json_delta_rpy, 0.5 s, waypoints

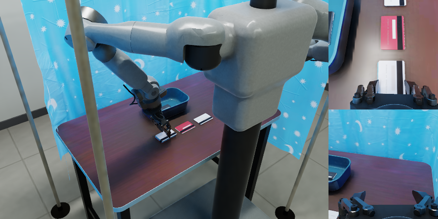R 297 -333 221, 79 22 -58, 27 -96 0, 89. L 300 123 23, 1 -34 -94, -100 -6 1, 53. Camera -535 718 865, 67 -47 -57, -58 -82 0

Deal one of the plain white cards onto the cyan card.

{"left": {"position": {"x": 2.0, "y": 0.7, "z": -3.2}, "rotation": {"roll": 0.1, "pitch": -0.3, "yaw": 0.1}, "grip": 0.85}}
